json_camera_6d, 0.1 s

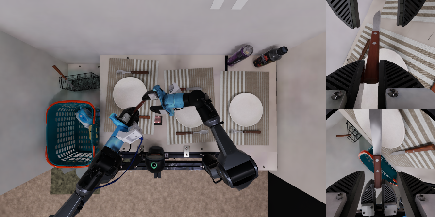R -69 -24 589, -82 4 57, 44 68 58, 54. L -135 12 586, 34 -74 58, 42 67 61, 16. Camera 761, 1 -2 -100
{"right": {"position": [-0.069, -0.024, 0.589], "rotation": [0.370, -0.730, 0.575, 0.441, 0.683, 0.583], "gripper": 0.054}, "left": {"position": [-0.135, 0.012, 0.586], "rotation": [0.842, -0.042, -0.538, 0.421, 0.673, 0.608], "gripper": 0.016}}

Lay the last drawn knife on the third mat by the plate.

{"right": {"position": [-0.073, -0.024, 0.586], "rotation": [0.362, -0.731, 0.578, 0.438, 0.681, 0.587], "gripper": 0.055}, "left": {"position": [-0.133, 0.011, 0.586], "rotation": [0.842, -0.036, -0.538, 0.419, 0.672, 0.610], "gripper": 0.000}}
